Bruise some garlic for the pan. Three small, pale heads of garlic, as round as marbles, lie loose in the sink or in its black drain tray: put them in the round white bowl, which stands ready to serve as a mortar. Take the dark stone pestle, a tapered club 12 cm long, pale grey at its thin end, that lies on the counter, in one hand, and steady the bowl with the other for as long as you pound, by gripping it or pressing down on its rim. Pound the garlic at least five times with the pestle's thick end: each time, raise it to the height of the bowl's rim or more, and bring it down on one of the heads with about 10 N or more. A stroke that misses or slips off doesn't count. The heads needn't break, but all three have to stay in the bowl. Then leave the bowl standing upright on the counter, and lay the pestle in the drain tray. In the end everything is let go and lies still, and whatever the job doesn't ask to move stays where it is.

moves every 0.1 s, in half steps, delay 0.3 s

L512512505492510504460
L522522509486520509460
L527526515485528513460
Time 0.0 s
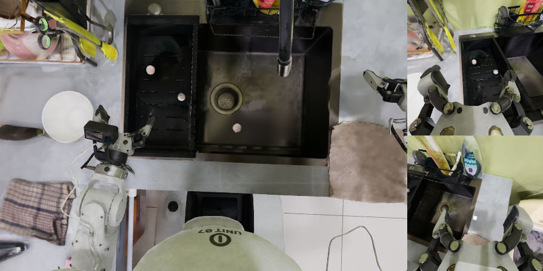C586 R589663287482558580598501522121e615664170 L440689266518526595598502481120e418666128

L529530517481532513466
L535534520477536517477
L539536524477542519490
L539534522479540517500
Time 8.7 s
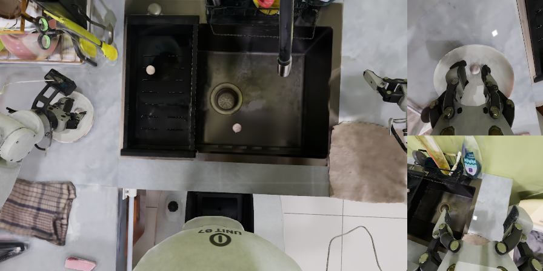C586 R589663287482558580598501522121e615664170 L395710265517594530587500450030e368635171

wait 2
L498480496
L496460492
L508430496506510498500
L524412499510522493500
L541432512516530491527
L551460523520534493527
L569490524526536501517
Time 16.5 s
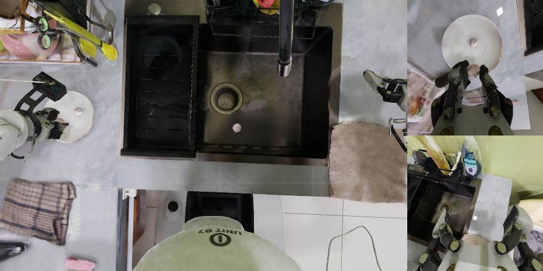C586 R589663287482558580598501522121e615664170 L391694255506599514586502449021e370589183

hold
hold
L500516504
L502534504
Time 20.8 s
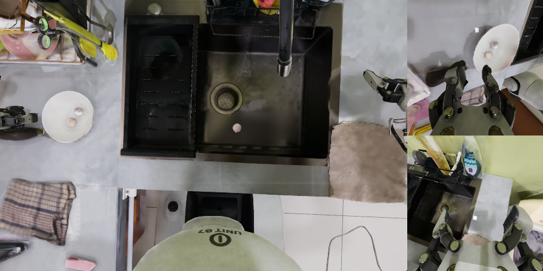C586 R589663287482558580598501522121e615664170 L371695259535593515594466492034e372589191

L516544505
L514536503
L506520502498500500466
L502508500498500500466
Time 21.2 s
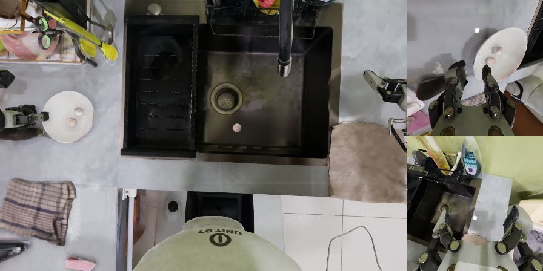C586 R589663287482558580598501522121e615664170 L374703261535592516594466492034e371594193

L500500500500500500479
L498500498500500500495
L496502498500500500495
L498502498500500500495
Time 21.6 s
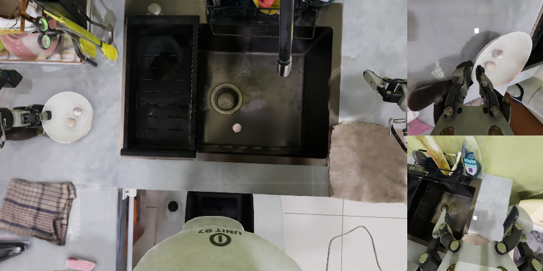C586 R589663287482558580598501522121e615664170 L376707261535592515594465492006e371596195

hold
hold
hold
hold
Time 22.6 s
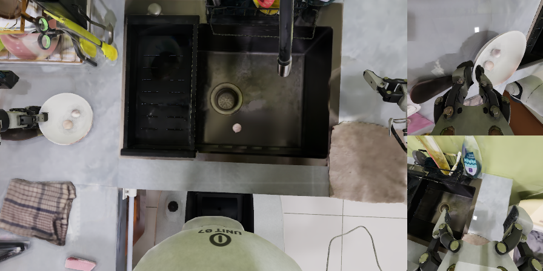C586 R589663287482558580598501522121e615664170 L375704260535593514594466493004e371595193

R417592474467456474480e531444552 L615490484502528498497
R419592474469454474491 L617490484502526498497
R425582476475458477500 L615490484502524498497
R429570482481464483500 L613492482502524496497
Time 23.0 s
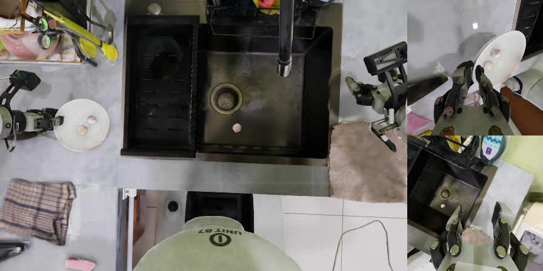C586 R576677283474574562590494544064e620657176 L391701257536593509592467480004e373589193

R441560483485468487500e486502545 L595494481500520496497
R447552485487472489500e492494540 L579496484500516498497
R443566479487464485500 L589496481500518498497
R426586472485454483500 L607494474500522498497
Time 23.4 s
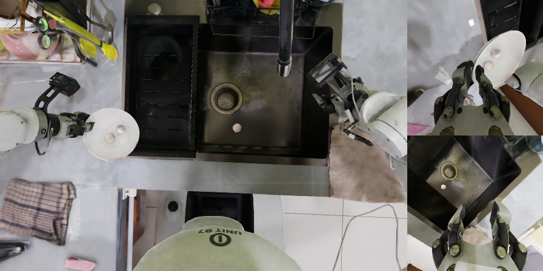C586 R563692279472586542574491567059e618657186 L410700254537593505588467466004e375586195

R418596466483450485500 L617494470500524498497
R420594466485452485500e461514554 L616496468500524498497
R434580471491460488500e472500545 L612498466500522498497
R451564477494464492500 L608498466498520498497e533504550
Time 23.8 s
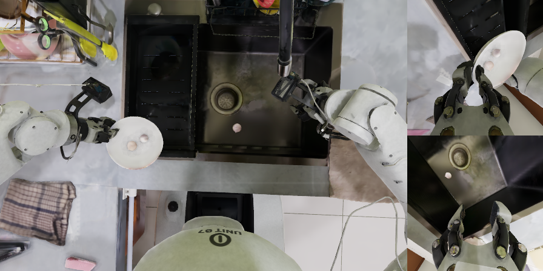C586 R549709273473593523548492587059e612660196 L429700249537593499583467455004e378584202

R453562476494466496500 L593496469498518498497e528508545
R447568473496464498500 L581496474500516496497
R438582463494458502500e467514526 L589496471500516496497
R430596454492452504500e459516526 L604498465498520498497
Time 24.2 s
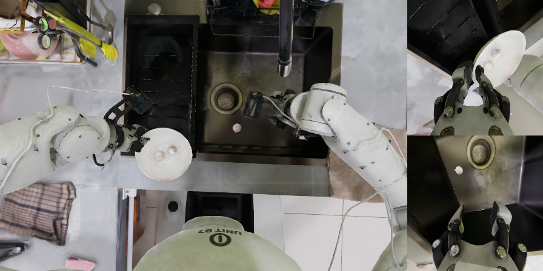C586 R536724267475596509521496598059e605663204 L450700243536593495576467444004e385583213

R442588457494456506500 L614498458498522498497
R448574461495464510500 L614498458500520498497e563520561
R468552472496476506500 L600502461500518498497e557528553
R479536477496486504500e491490520 L592506463498516496497
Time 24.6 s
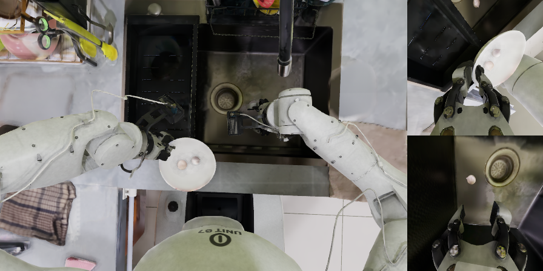C586 R523740260471596498489499599059e598666208 L468700238536593491569467436004e394584223

R489516491498494502500e503476526 L555522479498508498497
R506506502 L526536491
R504500506 L508532496
L504524496
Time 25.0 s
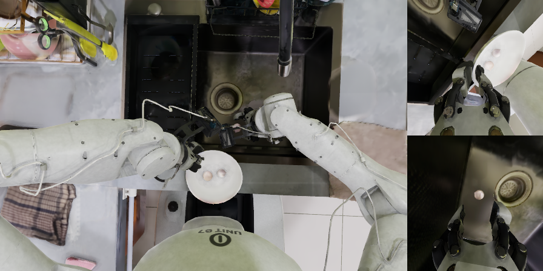C586 R516750255467594491474500596059e593668210 L485702232535593487562467429004e406588233

Re507482514 L500514496e496516504
Re507482514 L500506496e494512502
R506500502 L500502494
L500502494
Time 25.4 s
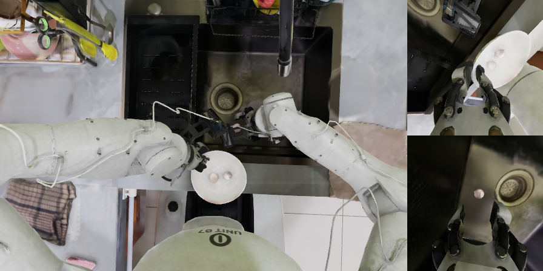C586 R517750255468594491473500596059e594667212 L487706231535593487561467428005e409591236

L500502496
L500502496
L500502494
L500502494
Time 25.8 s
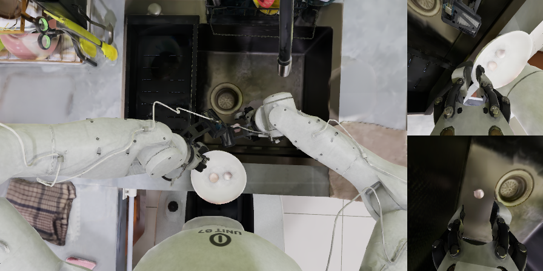C586 R517750255468594491473500596059e594665213 L487707231535593487561467428006e408593236

L500502496
L500502496
L500502494
L500502494
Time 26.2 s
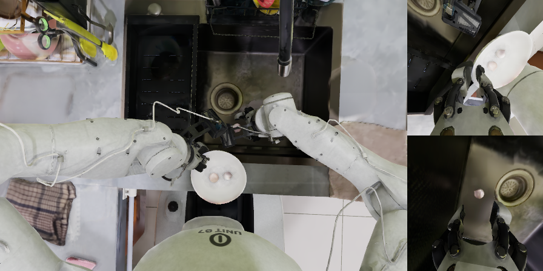C586 R517750255468594491473500596059e594665214 L487707231535593487561467428005e408593236

L500502496
R496516502 L500502496498502500527
R494532502 L500502494498502500527
R492550498 L502500496498500498520
R490560495e473506515 L504498498
R488560493e473502517 L496478502
R496554498 L486460505
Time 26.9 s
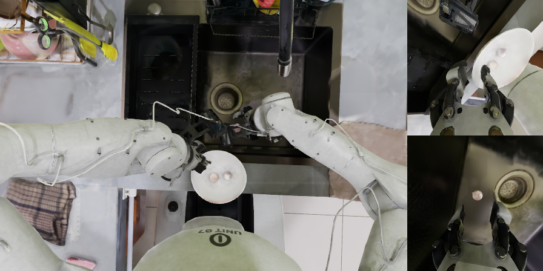C586 R516754256467594492473499596059e592666214 L487707231535593486561466428029e408593236

R496538500 L469442514502502502500
R496530496 L455436516502506504500
R498518496500500500460 L439458519504510508533
R500510496500500500460e497488514 L427484518507514510533e454490460
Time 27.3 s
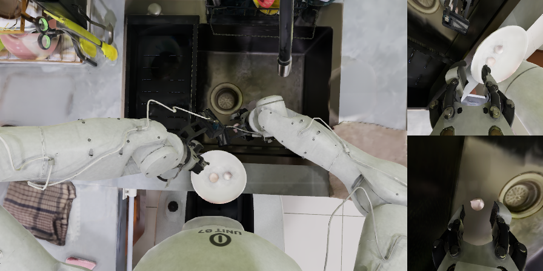C586 R513764255467594491473500596059e587667216 L484702231535593485561466428031e405590233

R502504498500500500460e499484516 L399498515507518516521e446498457
R506502502500498498472 L383498518507522518500
R504502502500500498475 L375498521507524518500
R502502500500500498475 L375498521507522518500
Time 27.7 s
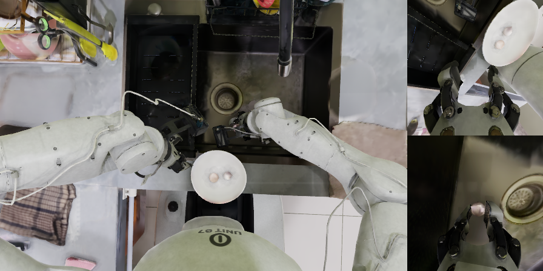C586 R512767255466594491473500596027e586667217 L470696234527595485556472422061e397584225

R500502500500500500475 L393496518505518516500e451510450
Re499488512 L413496515505514514500e456516456
Re499486514 L419498514505514512500
L413498515505516512500
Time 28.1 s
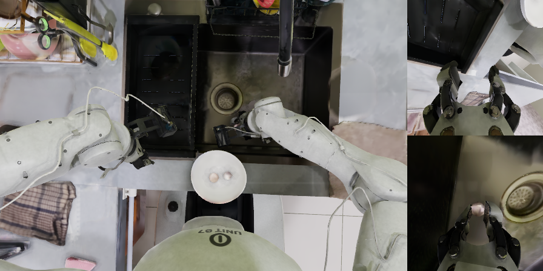C586 R513767255467594491473500596027e586666219 L445696237511598485544482412063e388583215

L393496518505520514500
L377496518505522516500
L377496518505520516500e450540428
L381496516505520516500e452552426
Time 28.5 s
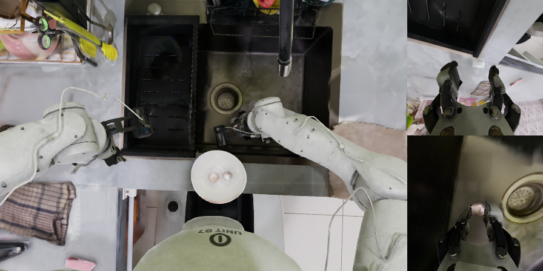C586 R513767255467594491473500596027e586665220 L430696239501599487535488407063e381585208

Re499486512 L405496515505516510500
Re499486514 L425496512504512508500
L417496514505514510500
L403496513503516512500
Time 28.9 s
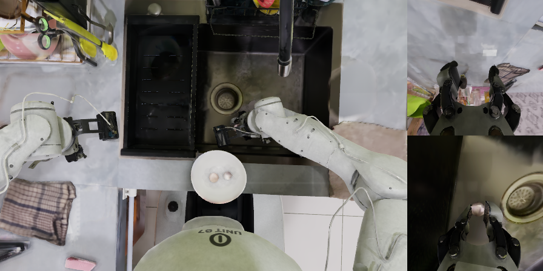C586 R513767255467594491473500596027e586664220 L404696242487599491519494402063e372592195

L387496516505518514500e494500462
L379494520505520514500e505464476
L382490512503518516500
L396494507503516514500
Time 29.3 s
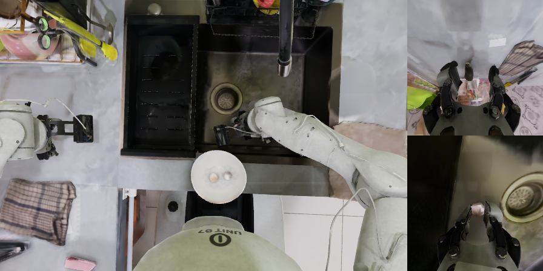C586 R513767255467594491473500596027e585663221 L383696245477597496506497400063e367599184

L432496504502510508500e512462503
Re499490510 L454496500500504506500
Re499490510 L478498499
L492500498e506488508
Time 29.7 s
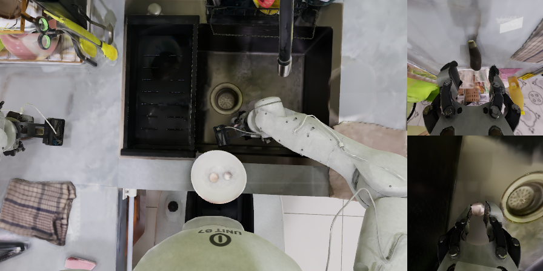C586 R513767255467594491473500596027e585663222 L362695248468595503492500400063e369593181

Le506488508
hold
hold
hold
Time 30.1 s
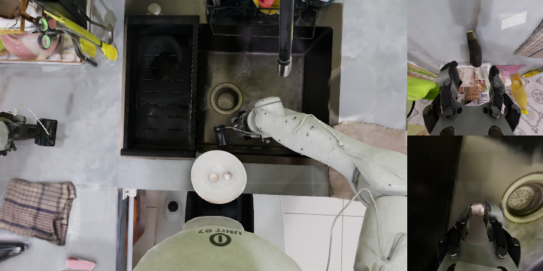C586 R513767255467594491473500596027e585662223 L358694248467594503491500400063e370590182

hold
R504478500
R508454502
R510414507496506500490
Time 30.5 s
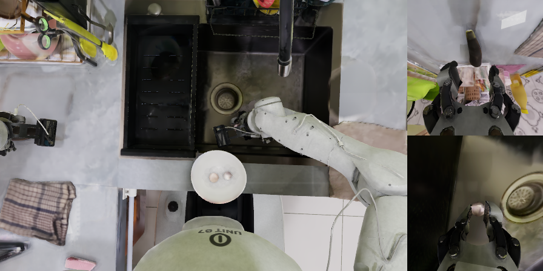C586 R513767255467594491473500596027e586661223 L358694248466594503491500400063e370589182

R509384512492514502490
R501384514494516504490
R499400510494516502490
R496406498498514500490
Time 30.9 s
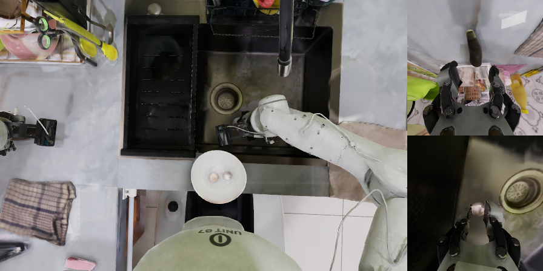C586 R515756254468594489477504597027e591657223 L358694248466594503491500400063e370589182

R496404496502514500490
R495400486506512500490
R497396484510510497490e533474484
R495406480508504498490e523480489
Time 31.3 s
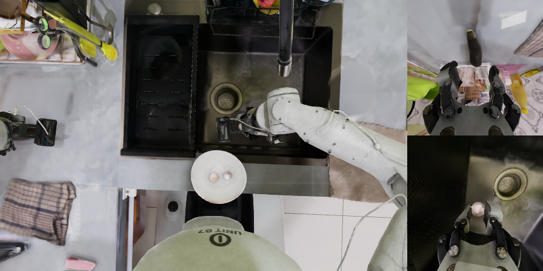C586 R515739255466593489487507599027e598650223 L358694248466594503491500400063e370589182

R491418480504502498490
R493410472496500494490
R490394464490498495490
R484408469492496494490
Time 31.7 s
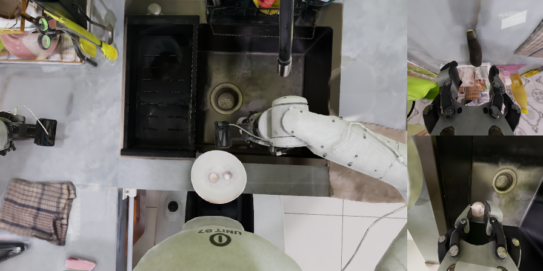C586 R515718250468595495495504600027e604643221 L358694248466594503491500400063e370589182

R482428471492496494490
R473440447486496493490
R466440430484496491490e468448538
R464462428486494493490e466448536
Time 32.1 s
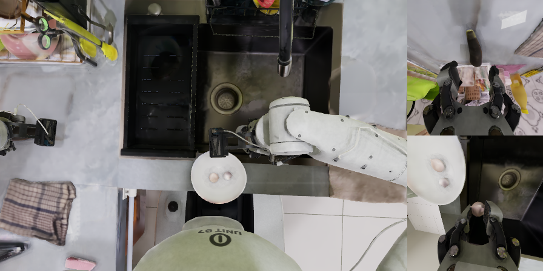C586 R514701243473595487495512599027e603637224 L358694248466594503491500400063e370589182

R471486439492494492490
R468504430488494493490
R462512418484494493490
R471512435486496495490e457480524
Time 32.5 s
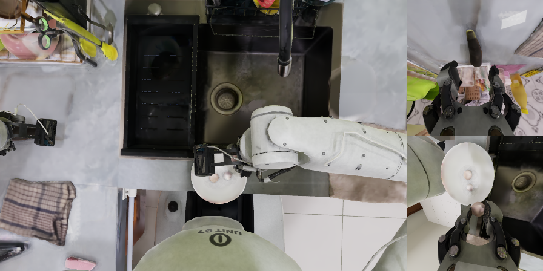C586 R507692230479595476494524597027e597630231 L358694248466594503491500400063e370589182

R482508455490496497490e469464520
R495504488
hold
hold
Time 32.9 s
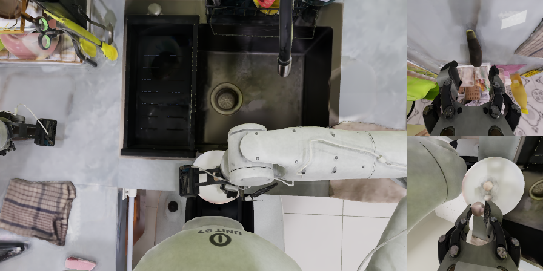C586 R501693216483592466493534594027e589629235 L358694248466594503491500400063e370589182

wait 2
R496516496
R496532494
R495552488
R495562486e484508505
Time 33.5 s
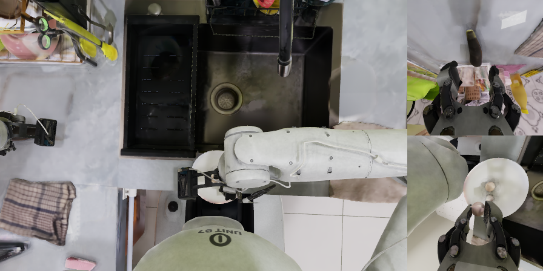C586 R500694215484593466493534594027e587626236 L358694248466594503491500400063e370589182

R497550486e484500507
R502534494
R498516498502500500514
R500506496500500500514
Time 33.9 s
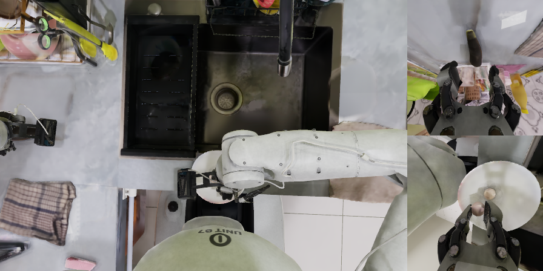C586 R499704213484592465493534594027e586629237 L358694248466594503491500400063e370589182

R500502496500500500512
hold
hold
hold
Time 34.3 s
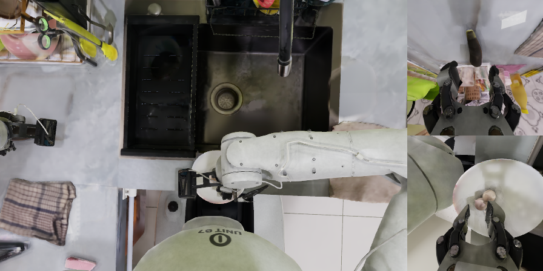C586 R499707213484593466493533594037e584629237 L358694248466594503491500400063e370589182

hold
hold
hold
hold
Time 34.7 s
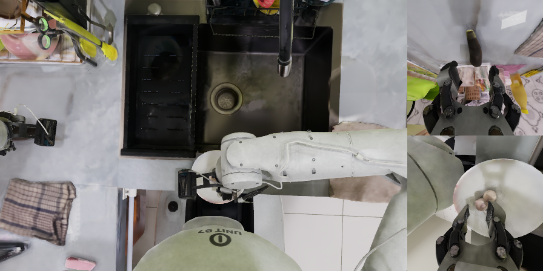C586 R499707213484593466493533594039e585629237 L358694248466594503491500400063e370589183

hold
R502480506 L494520498
R505458510 L488542499500502500500
R507436524500506500500 L488560497e499514528
R510426530500510498500 L488564499500502500500e504510538
R516442541500528494500e528452491 L482560495
R520460545500544492500e535458484 L488558493
R529476549499556488500 L492546496e504508530
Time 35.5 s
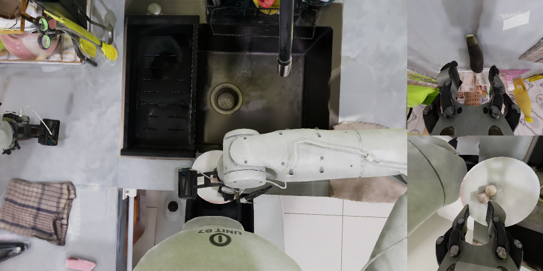C586 R500699214484592465495535594039e587625237 L356702249466594504489501401063e369593185

R530484546497560488500 L494536498e512488541
R528492541498552492500 L492518496498500502460
R524498533498544494500 L498508494498500500460
R526506533498546492500 L500500500500500500460e511482519
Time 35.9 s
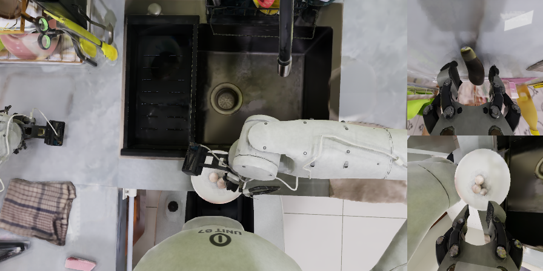C586 R505691223480593469529536589039e593619234 L354712249466594504489501401063e369597190

R528512535496552492500 L500500502500500500462e513478523
R521512525496538494500 L496500498498500500462
R515508515496524496500 L498500498500500500462
R506502508498512498500
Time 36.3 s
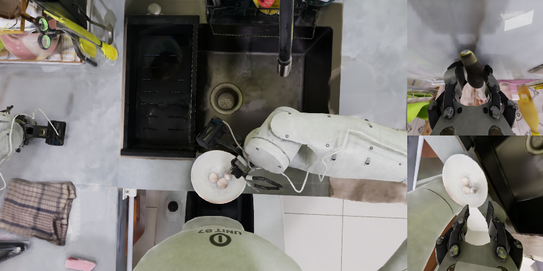C586 R510692230475594476560534572039e600619229 L353714248466594504489500401038e371595194

R504500506 Le509488512
Le509488514
hold
hold
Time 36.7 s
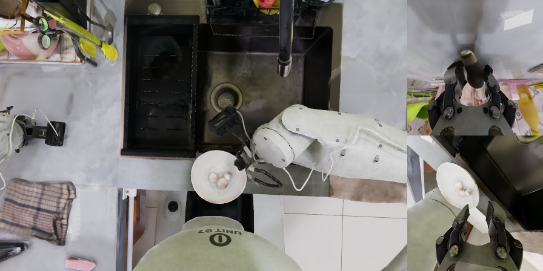C586 R512693232474594478571534561039e603620227 L353714248466594504489500401038e371594195

hold
hold
hold
hold
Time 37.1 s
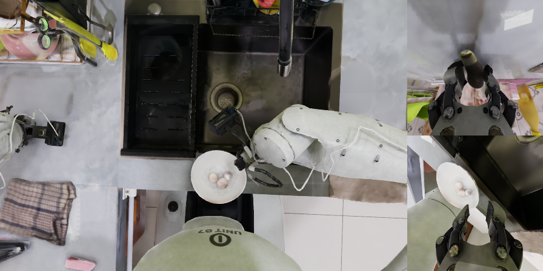C586 R512693232474594478571534561039e603620227 L353714248466594504489500401038e372593196

hold
R494518496 L504480500
R490536493 L510460497
R487552487 L530444500498502494490
R487554485 L548442498495502486490e532434504
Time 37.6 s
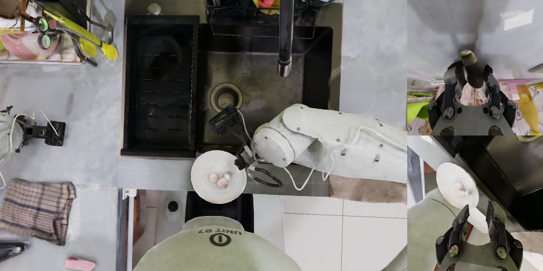C586 R513693233474594478572534561039e603620227 L353714248466594504489500401038e372592196

R489546485 L568456496493502476490e537438514
R491538488 L576470490489504473490
R496522494500500500461 L599476481484504465490
R498508496500500500461 L617472482484504459490e531466516
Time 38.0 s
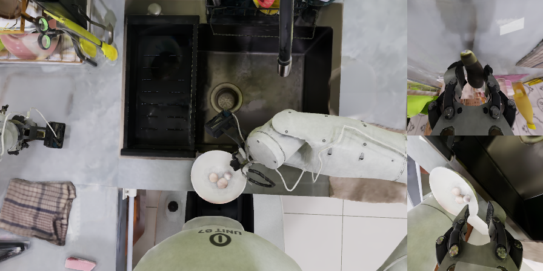C586 R510703231474594478572534561039e601624229 L361704246474597501489498401038e377582196

R500502498500498500474 L623468486486502457490e537462524
R500502498500498500493 L613470480486502461490
R500502498500500500495 L595478479488502465490
R500502498500500498495 L581482488492502470490e525482521
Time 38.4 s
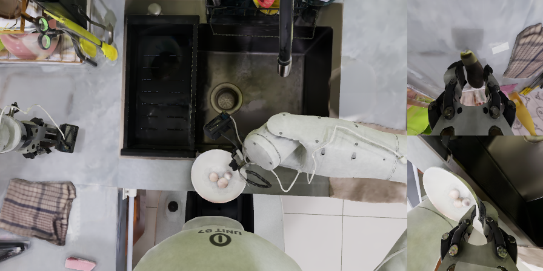C586 R509706230474594478571534561007e599626229 L384699242502599490485490402038e381576198

R500502498500500498495 L583480488492500470490e534478530
Re502508498 L587480477488502469490
L605476477488502461490
L621470476488502455490e509508526
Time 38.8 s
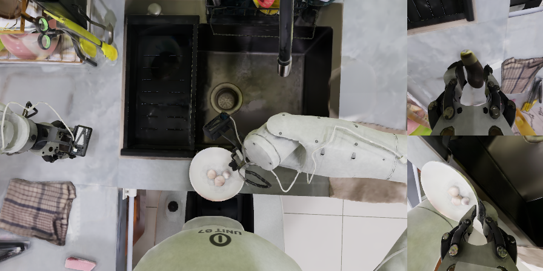C586 R509706230474594478571534561006e599627230 L404694239527595482481487403038e385573200

L627468473487502451490e514508533
L623470470488504453490
L623472470490502452490
L627468469491500450490
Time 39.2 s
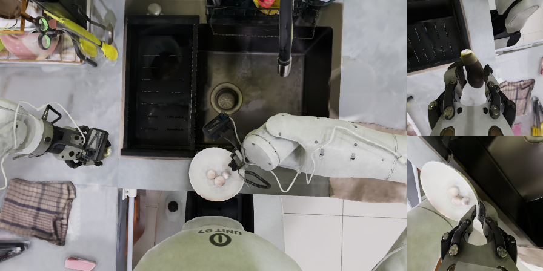C586 R509706230474594478571534561006e599627229 L426688234553581474476485404038e386573204

L615470470494498454490e489538523
L603474471494496460490e491538522
L585480472494498468490
L575482476496498470490
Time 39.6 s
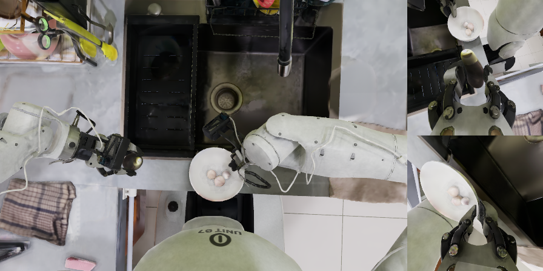C586 R509706230474594478571534561006e599627229 L451682229576557470471489405038e384580208

L593480473498494462490
L614480466496492454490
L624490458494492452490
L626500455494492454490
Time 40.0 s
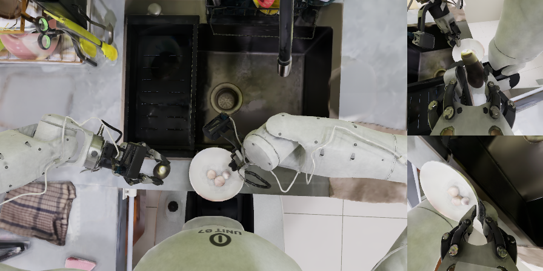C586 R509706230474594478571534561006e599627229 L468678224588537471471494404038e384588213

L610508456496490462490e529618553
L594510461500488468490e528614535
L563508475503490478490
L539504482501494486490
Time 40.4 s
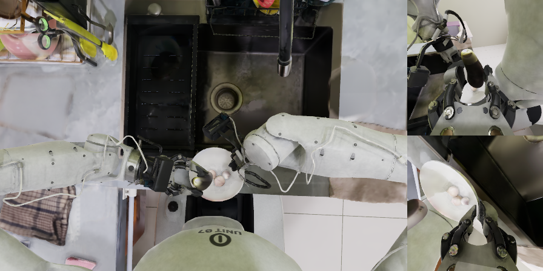C586 R509706230474594478571534561006e599627229 L490677219597510477476501403038e386604224

L518502493502496494490
L506498496
hold
hold
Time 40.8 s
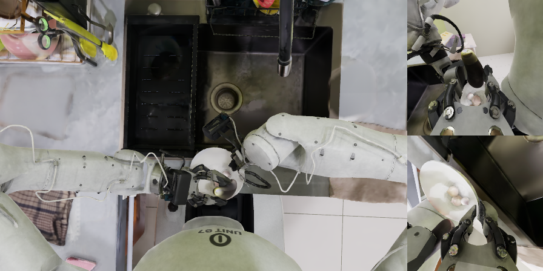C586 R509706230474594478571534561006e599627229 L504679213598494483484506402038e391620229

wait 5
L492500506
L485500513
L471566514503500516490
L462628510506500532490
L474596501501500524490
